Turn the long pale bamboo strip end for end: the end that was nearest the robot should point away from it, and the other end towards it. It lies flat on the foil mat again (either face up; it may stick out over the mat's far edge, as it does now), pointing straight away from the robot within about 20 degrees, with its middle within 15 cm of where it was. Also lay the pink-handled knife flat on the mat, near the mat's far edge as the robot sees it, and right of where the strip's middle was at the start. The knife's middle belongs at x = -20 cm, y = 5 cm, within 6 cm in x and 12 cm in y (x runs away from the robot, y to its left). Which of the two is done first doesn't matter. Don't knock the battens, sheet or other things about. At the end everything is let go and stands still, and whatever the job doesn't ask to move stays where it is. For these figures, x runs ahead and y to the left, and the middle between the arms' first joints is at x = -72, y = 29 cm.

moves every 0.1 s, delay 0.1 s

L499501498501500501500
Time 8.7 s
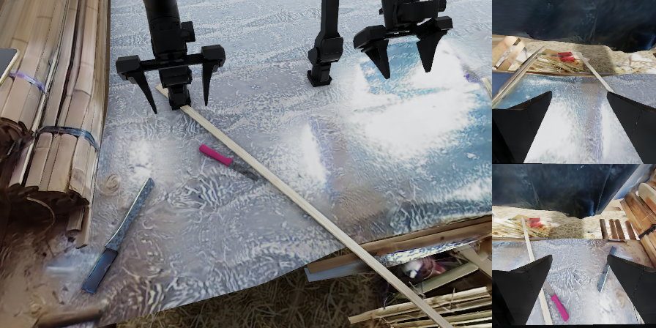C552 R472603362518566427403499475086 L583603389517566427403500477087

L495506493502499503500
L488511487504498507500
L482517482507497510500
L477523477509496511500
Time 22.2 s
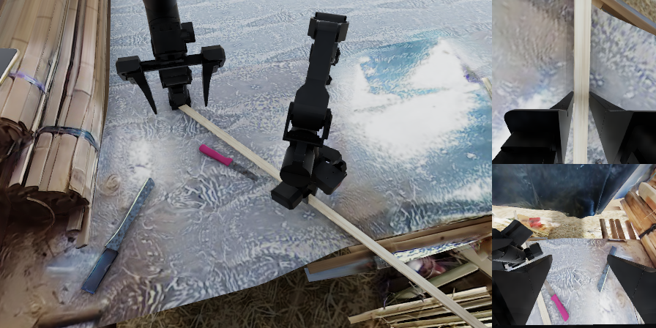C552 R472603362518566427403499475086 L539669357520597486430504429018

L503499498
L503500499
L504499497
L504500498
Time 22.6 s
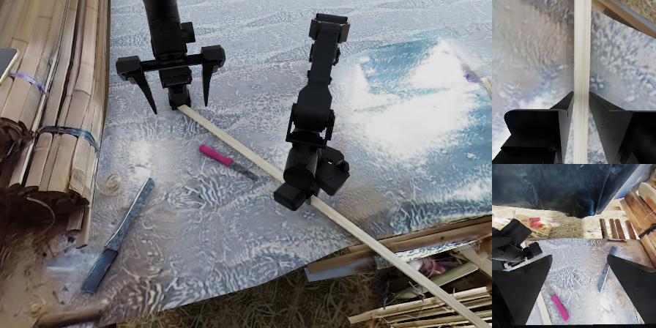C552 R472603362518566427403499475086 L540669357520597486430504428018

L504499498
L503500499
L503500498
L503500498
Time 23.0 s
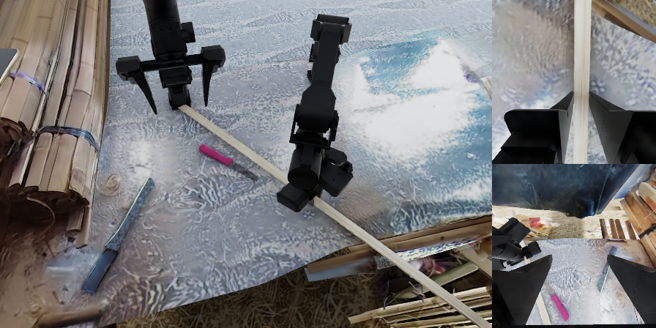C552 R472603362518566427403499475086 L542669356520597486430504428018

L504500498499500500490
L504498498
L503500499
L503499498
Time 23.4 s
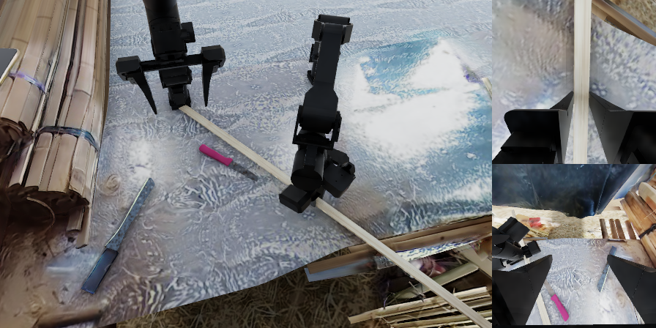C552 R472603362518566427403499475086 L543670355520597485430504428018

L503499497
L503499497500499500490
L504499498
L503499499
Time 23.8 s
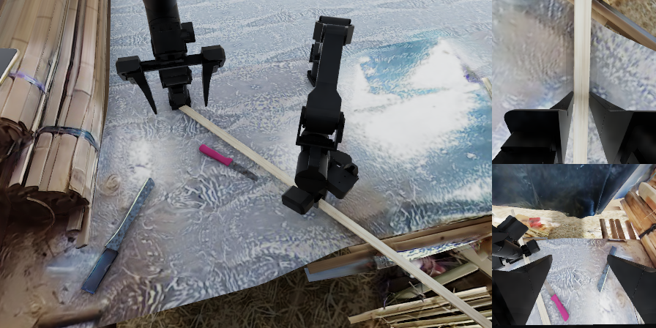C552 R472603362518566427403499475086 L544669354520597485431504428018

L503500499
L504500499
L504500498
L504500498
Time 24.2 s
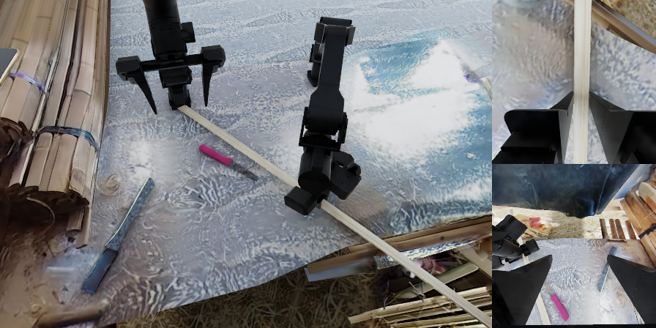C552 R472603362518566427403499475086 L546669354521597486431504427018

L503500499
L503499499
L504499498
L504499497
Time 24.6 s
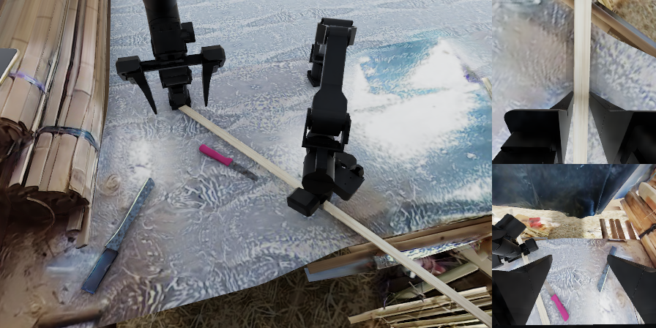C552 R472603362518566427403499475086 L547669353521597485431504427018

L504499497
L503500498
L502499499
L503499499500499500490
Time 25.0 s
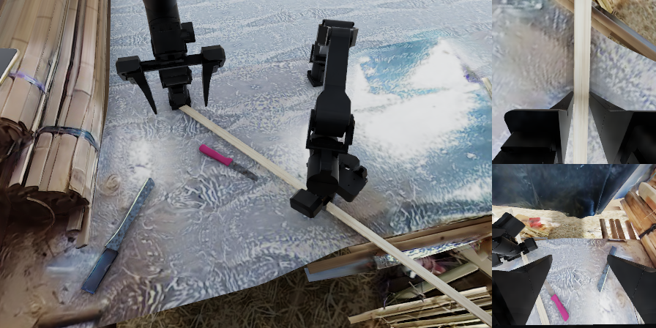C552 R472603362518566427403499475086 L549669352521597486431504427018

L503499498
L504500498
L503500498
L503500498
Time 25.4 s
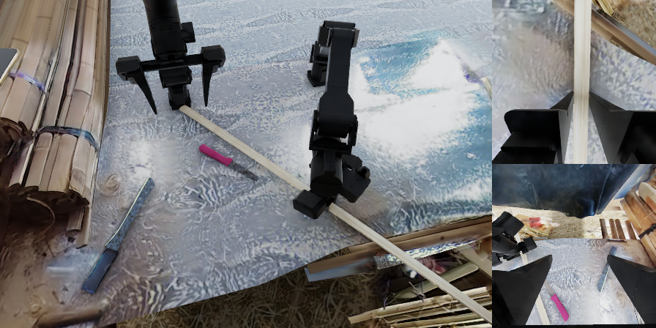C552 R472603362518566427403499475086 L550669352521597486432504427018

L504499498
L504499498
L504500498
L503500499
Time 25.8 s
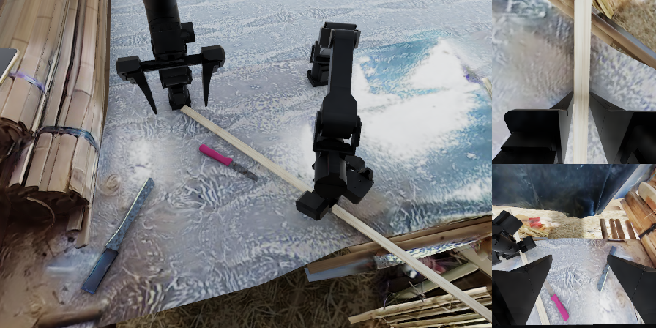C552 R472603362518566427403499475086 L551669351521597486432504427018

L503500499
L503500499
L504499497
L504499497
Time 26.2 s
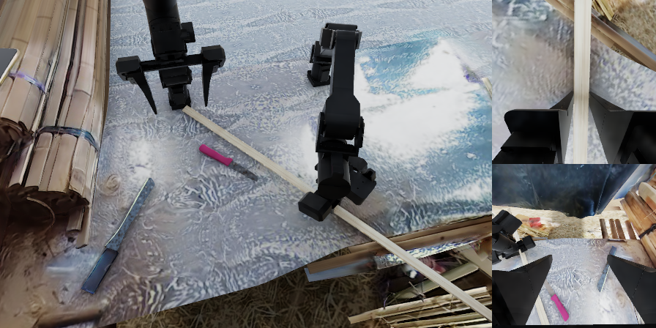C552 R472603362518566427403499475086 L553669350521597486432504427018

L503499498500499500490
L503499498
L504500499
L504500499
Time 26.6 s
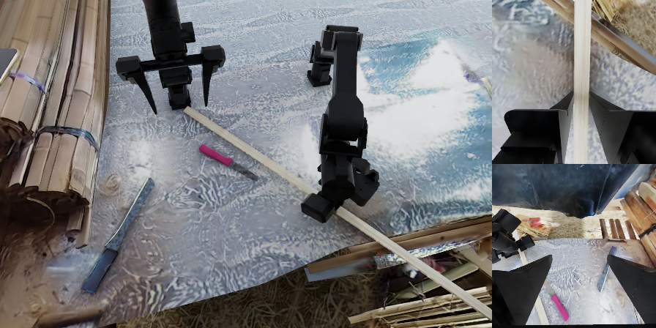C552 R472603362518566427403499475086 L554669350521597486433504426018

L505500498
L504500498
L502499499
L504499498
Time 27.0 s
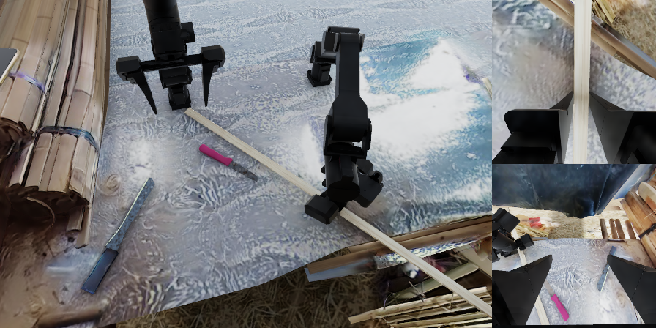C552 R472603362518566427403499475086 L556669349521597486433504426018

L504500498
L504499498
L503499499
hold
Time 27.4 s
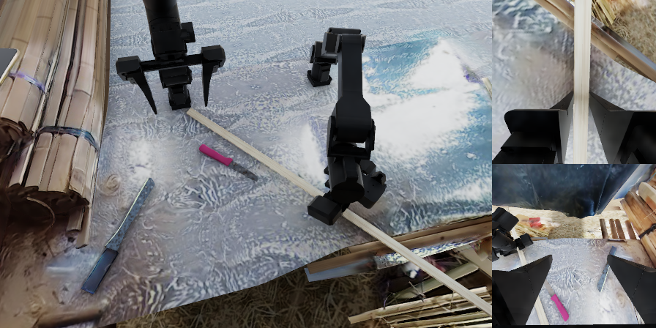C552 R472603362518566427403499475086 L557669348521597486433504426018

hold
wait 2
L500491499499499499490
L500482498497499498490
L503467495493498498490
